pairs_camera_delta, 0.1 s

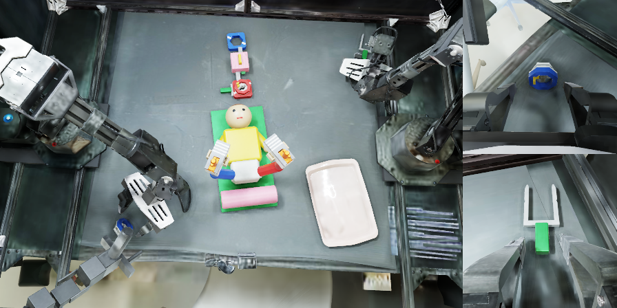R 400 -292 1017, 24 -66 71, 96 26 -8, 33. L -251 170 850, -50 60 62, -62 -75 22, 66. Camera 909, 1 -28 -96

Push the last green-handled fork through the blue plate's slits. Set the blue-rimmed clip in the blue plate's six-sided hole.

R: position x=+3 y=-6 z=+5 rotation rx=+0.2 ry=+0.0 rz=+0.2 grip=-1 | L: position x=-10 y=+4 z=+4 rotation rx=+0.1 ry=-0.5 rz=+0.8
